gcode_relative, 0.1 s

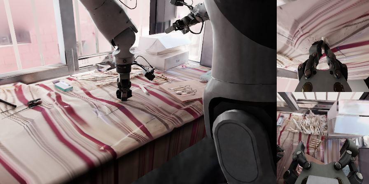R 459 -243 224, 82 13 -56, 14 -99 -3, 121. L 366 127 11, 0 -1 -100, -86 51 -1, 4. Camera -286 621 397, 69 -60 -40, -65 -76 1

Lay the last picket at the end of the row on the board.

T2 G91 G1 X0.0 Y0.0 Z0.0 A0.0 B0.0 C0.0 S0.0
